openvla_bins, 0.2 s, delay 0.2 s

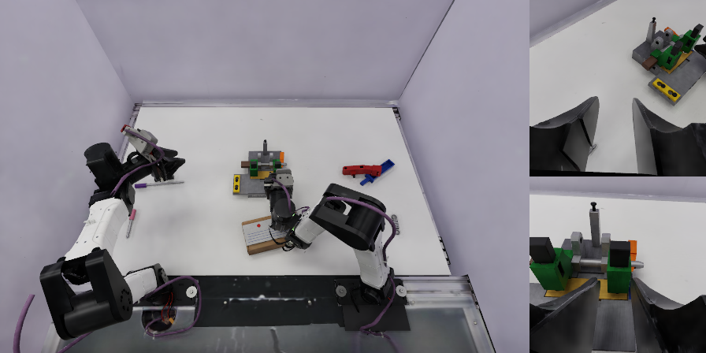R 41 -6 889, -3 -87 49, 100 -4 0, 31. L -257 -59 782, 70 -52 49, 71 61 -35, 38. Camera 853, 1 -51 -86

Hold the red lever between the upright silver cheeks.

128 127 128 127 128 128 86 128 128 128 128 128 128 109
